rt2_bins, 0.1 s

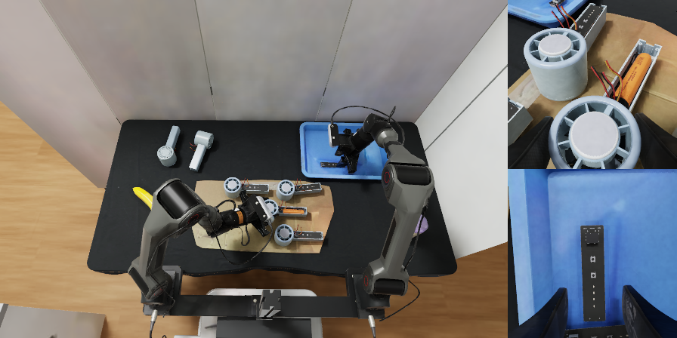R 433 -268 49, 0 26 -96, 100 -2 0, 38. L 244 -18 49, 41 -75 -52, -87 -49 0, 59. Camera -110 30 1013, 46 1 -89, 2 -100 0

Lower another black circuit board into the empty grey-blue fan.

0 128 129 124 128 128 128 157 128 128 128 128 128 128 210
